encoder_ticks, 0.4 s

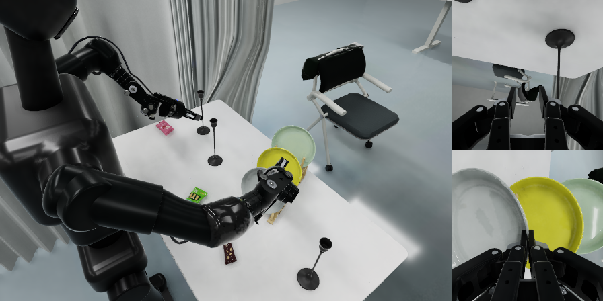R joints 59 -21 22 42 1 20 -25, 543 -148 181, 53 56 -64, 71 11 69, 4. L joints -72 40 26 -86 53 24 26, 498 312 159, 77 8 -64, -21 97 -13, 34. Camera 41 -600 901, 41 61 -68, 83 -56 0
2715,1807,2296,2529,2059,2279,1759,4,1232,2504,2342,1070,2646,2316,2338,34

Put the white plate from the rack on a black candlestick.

2749,1784,2310,2565,2080,2250,1715,0,1229,2532,2377,943,2734,2422,2351,35
